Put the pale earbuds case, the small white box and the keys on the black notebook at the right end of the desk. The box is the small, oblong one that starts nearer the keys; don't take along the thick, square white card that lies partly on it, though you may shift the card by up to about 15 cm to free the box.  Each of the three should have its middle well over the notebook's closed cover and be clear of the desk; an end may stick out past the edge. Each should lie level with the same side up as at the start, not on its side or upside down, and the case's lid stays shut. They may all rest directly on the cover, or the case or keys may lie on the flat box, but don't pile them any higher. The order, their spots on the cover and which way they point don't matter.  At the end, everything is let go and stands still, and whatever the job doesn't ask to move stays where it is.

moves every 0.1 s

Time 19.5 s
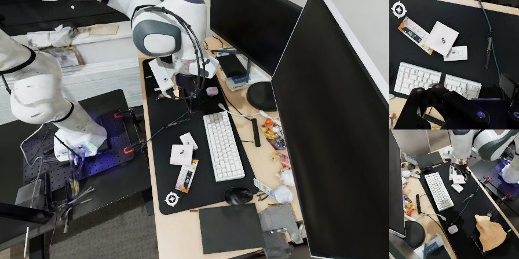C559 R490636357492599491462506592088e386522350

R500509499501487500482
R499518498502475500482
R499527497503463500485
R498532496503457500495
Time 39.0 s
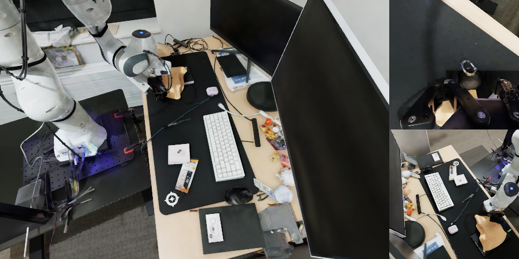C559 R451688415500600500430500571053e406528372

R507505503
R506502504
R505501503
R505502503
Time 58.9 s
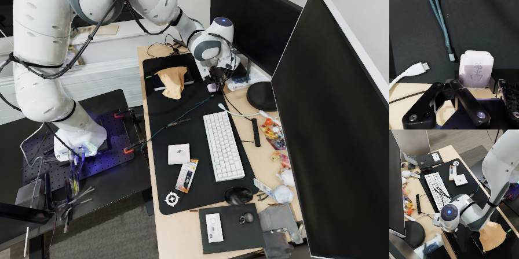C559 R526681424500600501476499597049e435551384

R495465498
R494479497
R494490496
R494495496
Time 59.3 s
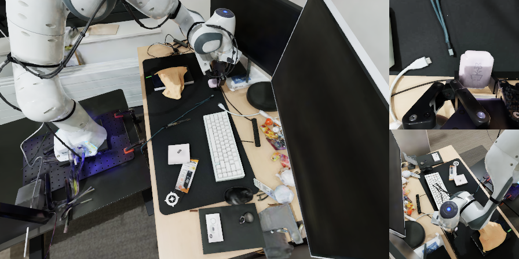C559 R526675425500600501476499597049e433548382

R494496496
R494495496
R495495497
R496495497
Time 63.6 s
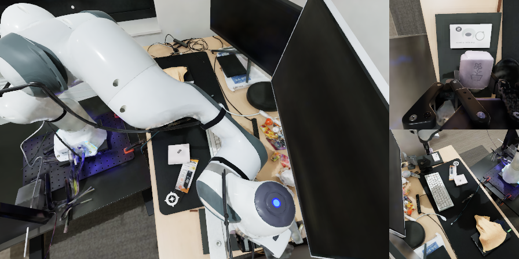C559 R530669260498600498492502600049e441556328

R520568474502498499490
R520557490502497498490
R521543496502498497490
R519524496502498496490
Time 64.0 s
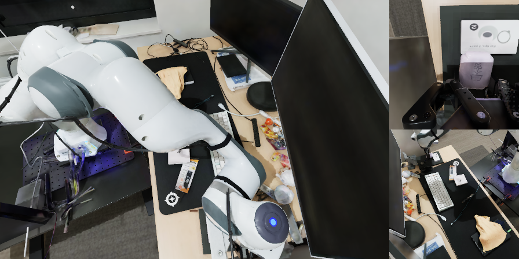C559 R531684257495600499491501600049e447567324

R516512494502498495490
R513508494502499495490
R511507495502499496490
R511507495502499496490
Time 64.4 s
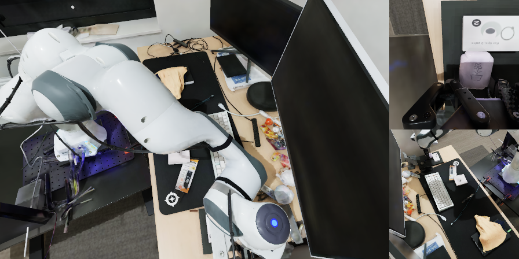C559 R533685257496600499491501600049e447569323

R511508496502499496490
R509508496501499496490
R506507496
R504504498
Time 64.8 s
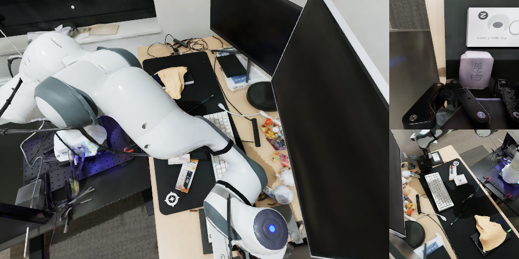C559 R535687256500600500491500600049e448571322

R502500500
R501498501
R500498501
hold
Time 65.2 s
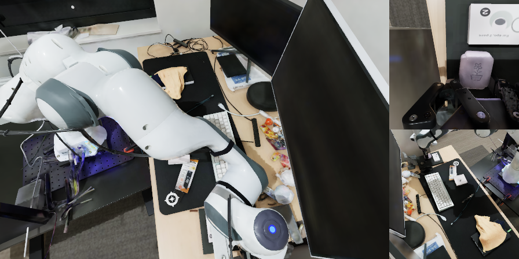C559 R536687255500600500490500600049e448571322

R498499501
R498499501
R498499501
R498499501
R498499501
R498499501
R498499501500500501517
R498499501500500501517
R498499501500500501517
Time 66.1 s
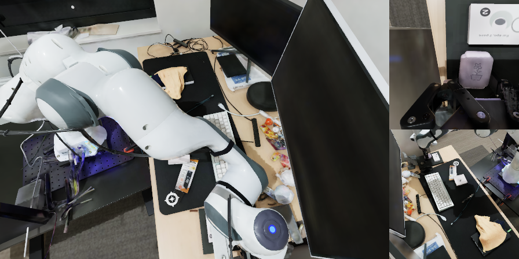C559 R536687255500600500490500600060e448571322

R498499501500500501510
R498499501
R498499501
R498499501
R498499501
R498499501
R498499501
R498499500
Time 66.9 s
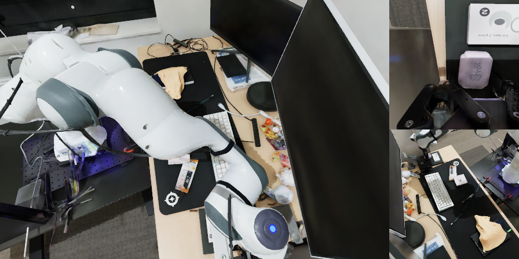C559 R535687256500600500490500600065e448571322

hold
R499487500
R500475500
R500456500
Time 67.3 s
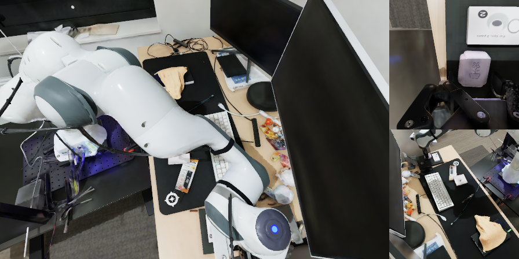C559 R535684256499600500490500600065e447569322

R500441500
R499440500
R498446501
R498467501
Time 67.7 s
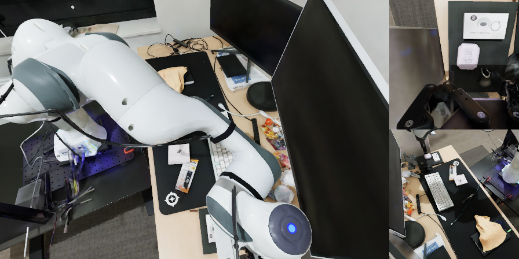C559 R536666256500600501490500599065e444562324

R498486501
R498500500
R498506499
R498506499
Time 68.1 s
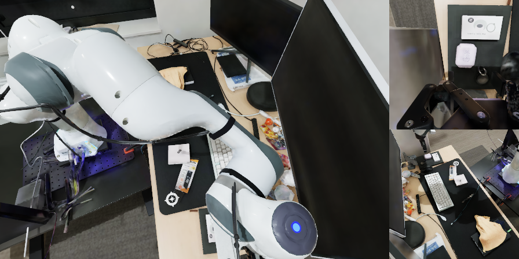C559 R535663256499600501489499599065e443560324

R500504499
R502502498
R503501498
R504500498
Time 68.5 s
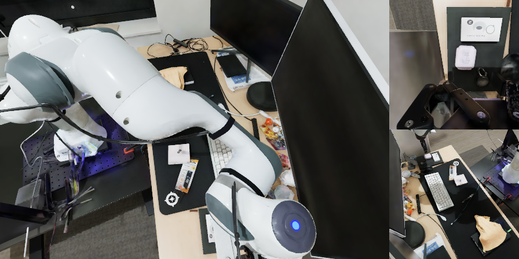C559 R534664256498600500490500600065e443560324

R504500498
R503501498
R503501498
R502501499
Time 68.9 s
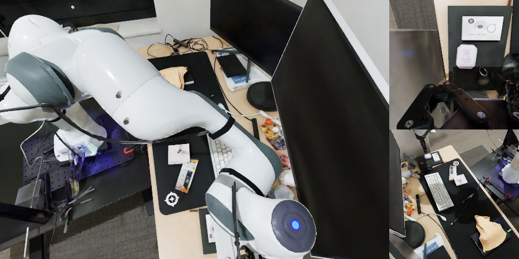C559 R535664256499600500491500600065e443560324

R502501499
hold
hold
hold
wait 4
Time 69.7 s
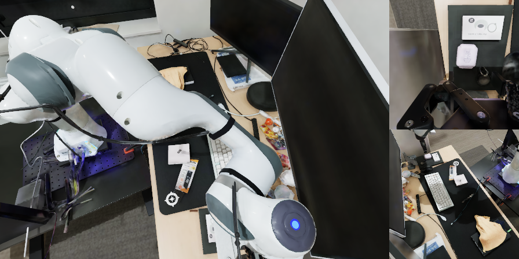C559 R535664256499600500490500600065e443561324

hold
hold
hold
hold
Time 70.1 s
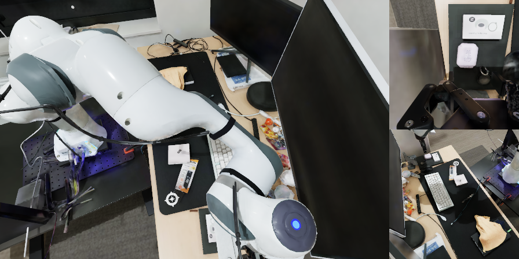C559 R536664256500600499490501600065e443561324

hold
hold
hold
hold
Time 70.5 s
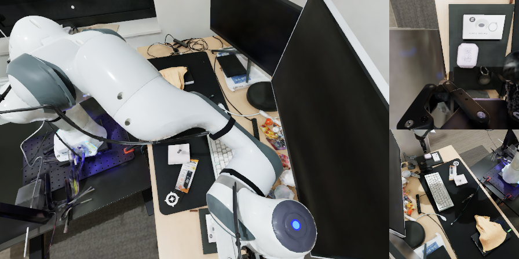C559 R535664255500600499490501600065e443561324

hold
hold
hold
hold
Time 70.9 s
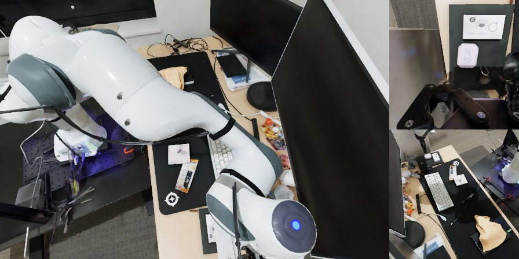C559 R535664255500600499490501600065e443561324

done
